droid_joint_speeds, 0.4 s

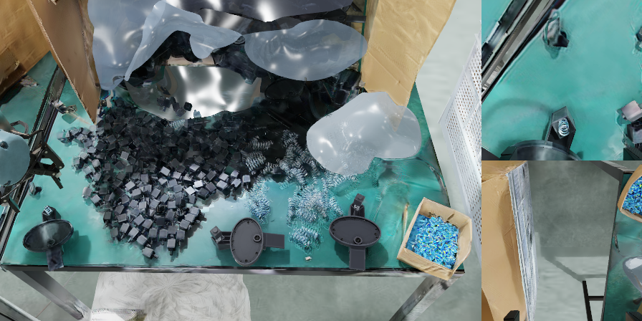R joints 44 -127 111 -96 -71 -41, 372 -542 411, 47 -1 -88, 2 100 0, 88. L joints 76 -86 122 -118 -99 129, 421 465 90, -16 -13 -98, 61 -79 0, 88. Camera -1 -4 842, 56 7 -82, 4 -100 -5

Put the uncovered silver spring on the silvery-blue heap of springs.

[0.00, 0.00, 0.00, 0.00, 0.00, 0.00, 0.00, 0.01, 0.00, 0.01, -0.01, -0.01, 0.00, 0.00]
